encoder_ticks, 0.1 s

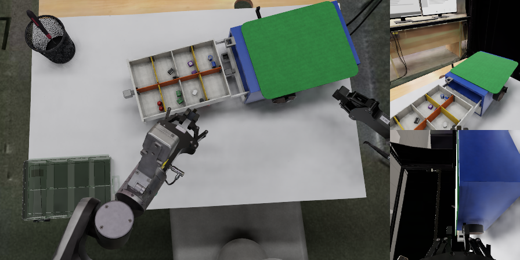R joints -13 47 -23 -83 112 26 39, 388 -188 100, 68 73 -1, 0 -1 -100, 19. L joints 35 39 5 -127 -22 17 -11, 345 147 153, 75 -52 -41, -58 -82 -2, 13. Camera 204 146 816, 17 -1 -98, -6 -100 0
1906,2579,1785,1102,3323,2339,2494,19,2441,2494,2100,599,1793,2247,1926,13

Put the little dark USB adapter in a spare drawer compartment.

1906,2579,1785,1102,3323,2339,2494,20,2419,2377,2110,563,1779,2356,2074,0
